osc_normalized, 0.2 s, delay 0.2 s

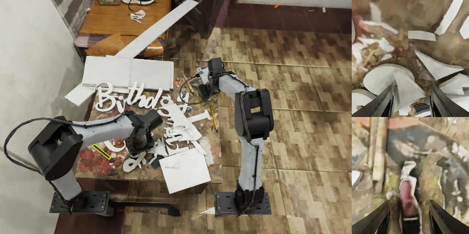R 505 -190 26, 39 20 -90, 48 -88 2, 46. L 204 88 24, -1 0 -100, 43 -90 -1, 43. Camera -107 -44 883, 48 -1 -88, 1 -100 1

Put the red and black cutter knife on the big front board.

[0.001, -0.004, -0.016, -0.004, 0.009, -0.003, 0.16, 0.000, 0.000, 0.000, 0.000, 0.001, -0.004, 0.22]
